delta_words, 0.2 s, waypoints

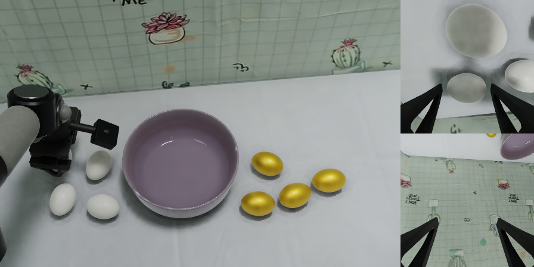R 274 448 315, -18 60 78, -98 -3 -21, 89. L -263 813 469, -12 99 -1, -5 -1 -100, 74. Camera 848, 0 84 54, 100 0 0

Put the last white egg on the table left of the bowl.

R close 1 L right 2 up 14 away 1 tipaway 0 open 1
